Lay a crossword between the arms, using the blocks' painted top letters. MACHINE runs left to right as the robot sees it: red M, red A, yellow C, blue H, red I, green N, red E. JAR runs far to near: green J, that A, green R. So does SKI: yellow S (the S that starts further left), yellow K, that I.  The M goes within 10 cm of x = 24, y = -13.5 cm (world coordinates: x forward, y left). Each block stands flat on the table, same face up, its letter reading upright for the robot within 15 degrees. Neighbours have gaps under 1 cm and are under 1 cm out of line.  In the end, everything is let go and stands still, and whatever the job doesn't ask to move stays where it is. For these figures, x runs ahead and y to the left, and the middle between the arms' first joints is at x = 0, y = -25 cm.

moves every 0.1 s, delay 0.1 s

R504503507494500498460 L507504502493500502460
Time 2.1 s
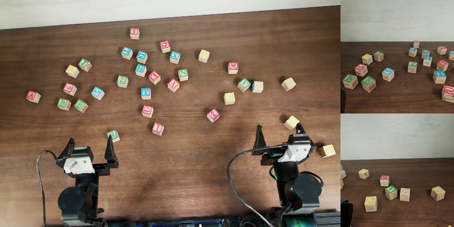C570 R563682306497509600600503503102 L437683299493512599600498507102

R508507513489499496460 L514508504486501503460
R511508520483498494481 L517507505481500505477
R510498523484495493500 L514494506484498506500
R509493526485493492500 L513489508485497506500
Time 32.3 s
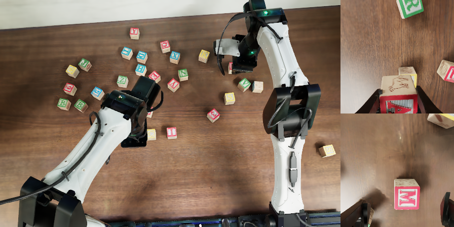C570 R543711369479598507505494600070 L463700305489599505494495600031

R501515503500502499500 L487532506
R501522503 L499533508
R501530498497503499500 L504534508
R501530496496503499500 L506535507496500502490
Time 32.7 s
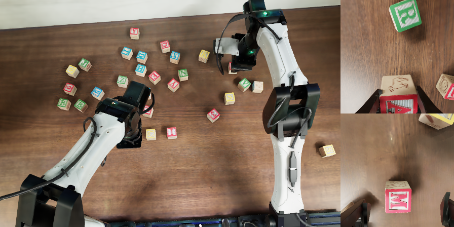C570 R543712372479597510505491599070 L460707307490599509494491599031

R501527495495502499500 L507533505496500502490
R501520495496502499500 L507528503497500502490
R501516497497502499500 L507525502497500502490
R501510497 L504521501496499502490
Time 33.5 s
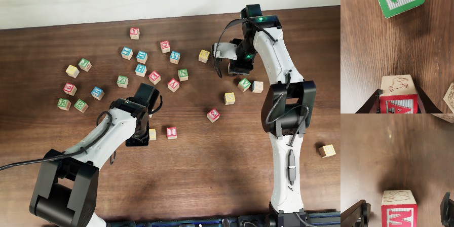C570 R543720372479597508506493600070 L464719311490599507495492600031

R501507496 L500509499
R501507496498501499460 L499509499
R501505496499500499460 L499509499
R500503498499500500460 L500507500
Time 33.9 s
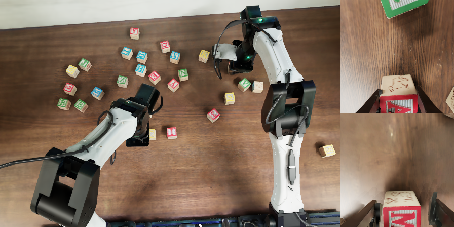C570 R543722371480598507507494600040 L463720310489599506494493600031

R500500499500500500469 L500503501
R499484502504500500471 L501500502501500500536
R499469504507500500471 L501499503501500499536
R499455502506500500471 L501499503501500499528
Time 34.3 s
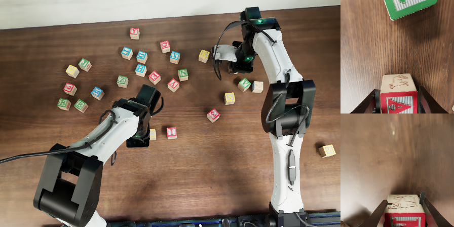C570 R543723371480598507507495600030 L463722310488599504494495600050

R500442502506500501490 L501499502
R494432500507499501490 L502485504504500498500
R487429500510498501490 L502471506507500497500
R478438491509498501490 L501458506506506497500
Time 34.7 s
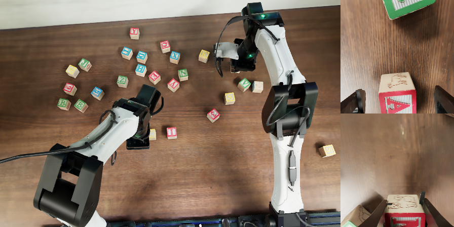C570 R544715368481598504508498600030 L463721310488599505494494600065

R468446485508498502490 L500448506505511498500
R461458477506497502490 L495453510504518498500
R461470474504498502490 L490464511502523499500
R462477474504498501490 L485473512501527499500
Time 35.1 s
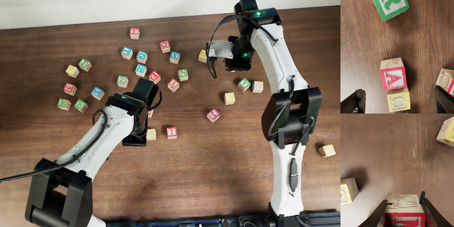C570 R535705362480598506505495600030 L463710311489599507504493600065

R463478475504499501490 L482477514500529499500
R464476476505499501490 L482480515499530499500
R465474476505499502490 L482484516498531499500
R466474476505500502490 L482489515497531499500
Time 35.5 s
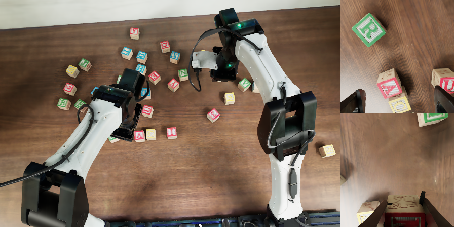C570 R525705355481598505503496600030 L458706314490599508525495597065

R466475477505500502490 L481495514496531500500
R465476476505500502490 L481500513494531500500
R465477476505499502490 L481501514494531500500
R465477476505499503490 L481499515495531499500
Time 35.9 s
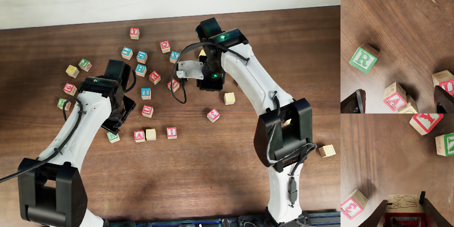C570 R514703345481598505501495600030 L450704319491599506553499585065

R466477476505500503490 L481497515496532498500
R466477476504500503490 L481495515497532498500
R466477475504500503490 L481495515497532498500
R466477476504500503490 L481495515497531498500
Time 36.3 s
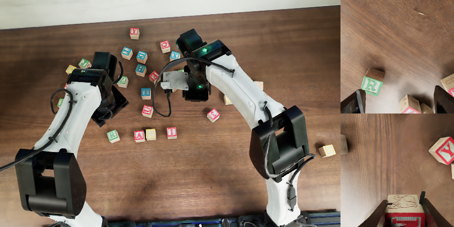C570 R503702337480598505499495600030 L444704324492600505574503567065

R466478475504500503490 L481496515498531498500
R466477475504500503490 L481496516498531498500
R466477475504500503490 L481496515498531498500
R465475477505500504490 L481495515498531498500
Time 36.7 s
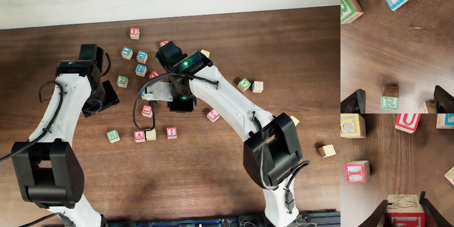C570 R492701328481598504498496600030 L437704329493600504590505544065

R464472478506500505490 L481495515498531497500
R464472479506500505490 L481495515498531497500
R462472480505500505490 L480496516498531497500
R461473481505500505490 L481497515498531497500
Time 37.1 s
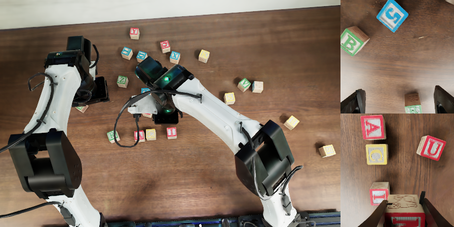C570 R482701320482598504496496600030 L431703334494600502598506517065

R460476481504500505490 L481497515499531497500
R465487479502500502490 L482498513499530497500
R470496480 L483498512499527496500
R476500484500500500490 L487499509499522496500
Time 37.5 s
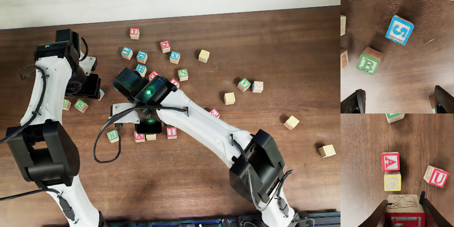C570 R471697312478597506495493600030 L425703338495600501599505489065

R481500487 L488500509499521496500
R482498491 L489500508499519496500
R483496492502499501490 L489500508499518496500
R484497494 L491500506500515496500
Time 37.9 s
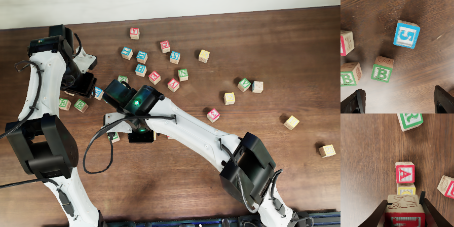C570 R467700307481598504495495600030 L421703341496600500595504470065

R487497498 L493500505500512496500
R491498500502499502490 L494499504500511496500
R493498502502499503490 L494500504500510496500
R494501502 L493501504500509496500
